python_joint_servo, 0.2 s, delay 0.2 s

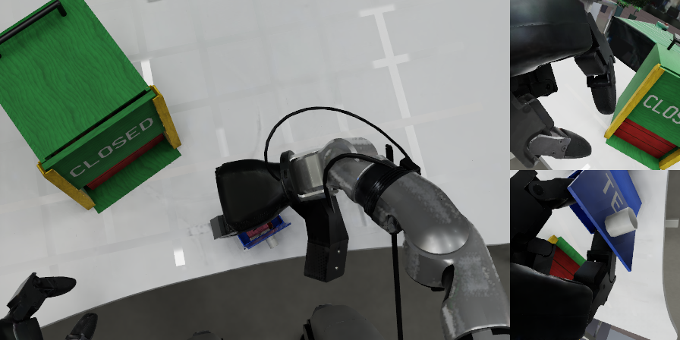R joints -62 -16 77 57 -57 -49 -30, 276 17 44, 0 -1 -100, -25 97 0, 31, tips -9 67 130, -6 106 128, -47 46 61. L joints 54 62 16 -43 -14 15 32, 199 233 179, 46 -49 -74, -88 -32 -34, 32, tips 1 -63 128, 1 -103 134, -43 -44 60. Camera 124 45 951, 23 -5 -97, -20 -98 0
right.servo_j([-1.078, -0.275, 1.344, 0.990, -0.990, -0.862, -0.525])
right.gripper.move(0.031)
right.move_thumb(-0.009, 0.067, 0.130)
right.move_index(-0.006, 0.106, 0.128)
right.move_middle(-0.047, 0.046, 0.061)
left.servo_j([0.947, 1.078, 0.274, -0.743, -0.244, 0.253, 0.565])
left.gripper.move(0.032)
left.move_thumb(0.001, -0.063, 0.128)
left.move_index(0.001, -0.103, 0.134)
left.move_middle(-0.043, -0.044, 0.060)

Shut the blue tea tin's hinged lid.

right.servo_j([-1.077, -0.345, 1.295, 0.854, -0.928, -0.854, -0.407])
right.gripper.move(0.038)
right.move_thumb(-0.009, 0.068, 0.129)
right.move_middle(-0.047, 0.046, 0.060)
left.gripper.move(0.039)
left.move_thumb(0.001, -0.064, 0.128)
